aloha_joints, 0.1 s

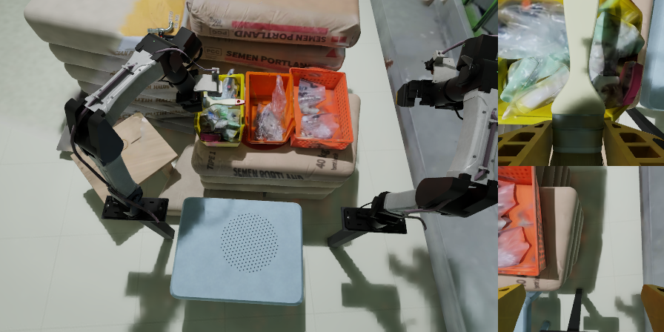R joints -13 77 97 -84 -7 -11, 273 -442 295, 45 3 -90, 1 -100 -3, 94. L joints -30 100 100 -77 13 55, 298 188 202, 8 -29 -95, -100 -7 -6, 37. Camera -237 22 954, 40 0 -92, 5 -100 2
[-0.524, 1.746, 1.744, -1.347, 0.223, 0.961, 0.40, -0.221, 1.347, 1.696, -1.474, -0.117, -0.198, 1.00]

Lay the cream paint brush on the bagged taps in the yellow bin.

[-0.522, 1.745, 1.660, -1.285, 0.225, 0.973, 0.00, -0.221, 1.347, 1.696, -1.474, -0.117, -0.198, 1.00]
